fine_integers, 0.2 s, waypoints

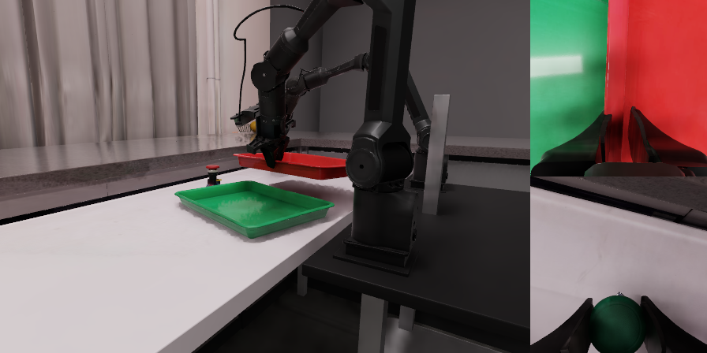R 507 -181 119, 48 11 -87, 26 -97 2, 36. L 293 125 109, 20 -37 -91, -15 -93 35, 15. Camera -120 795 224, 53 -82 -19, -84 -55 1
50706,-18051,11877,-29686,-3961,-7782,3574,29276,12520,10871,27465,-1598,3199,1505

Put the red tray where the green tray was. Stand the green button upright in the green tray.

50901,-17943,12892,-29501,-3682,-8165,0,30393,10294,11208,27370,-2521,3289,0
